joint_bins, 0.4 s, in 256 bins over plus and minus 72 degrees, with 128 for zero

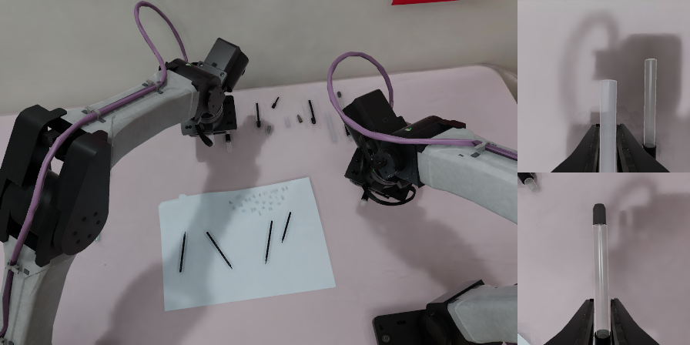R joints 20 84 44 -39 17 52, 268 -266 72, 29 -21 -93, -56 -83 1, 11. L joints -37 137 107 -43 -13 -35, 444 25 34, 37 1 -93, 1 -100 -1, 11. Camera 2 -5 709, 43 -7 -90, -13 -99 2

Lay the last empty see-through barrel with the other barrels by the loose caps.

108 158 159 136 110 72 0 127 124 128 124 127 127 72
